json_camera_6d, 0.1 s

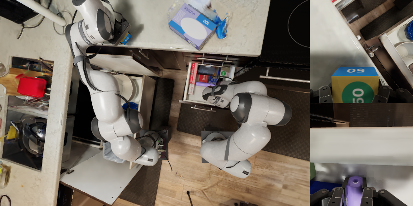R 498 -135 1283, 10 -12 99, -14 98 14, 27. L -172 -372 902, 27 2 96, -66 74 17, 64. Camera 1775, -24 1 -97
{"right": {"position": [0.498, -0.135, 1.283], "rotation": [0.985, 0.153, -0.082, -0.141, 0.980, 0.139], "gripper": 0.027}, "left": {"position": [-0.172, -0.372, 0.902], "rotation": [0.703, 0.677, -0.216, -0.656, 0.735, 0.171], "gripper": 0.064}}

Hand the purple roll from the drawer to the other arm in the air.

{"right": {"position": [0.498, -0.134, 1.285], "rotation": [0.985, 0.157, -0.074, -0.145, 0.980, 0.137], "gripper": 0.000}, "left": {"position": [-0.172, -0.372, 0.902], "rotation": [0.704, 0.677, -0.216, -0.655, 0.736, 0.171], "gripper": 0.031}}
